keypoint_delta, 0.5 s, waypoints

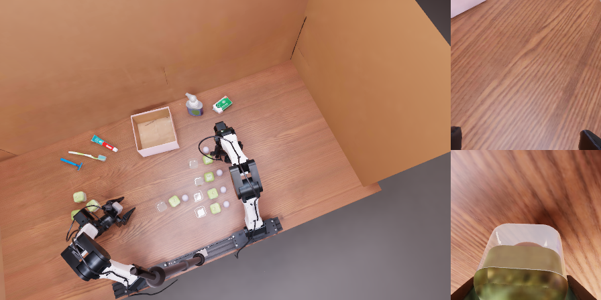R 60 1374 389, 31 95 -8, 16 4 99, 46. L -442 1378 172, 60 41 69, 76 0 -65, 69. Camera 1429, 0 95 30, 100 0 0

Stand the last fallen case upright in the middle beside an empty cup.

R501516499507499505506497496 L500500500504500497497500503
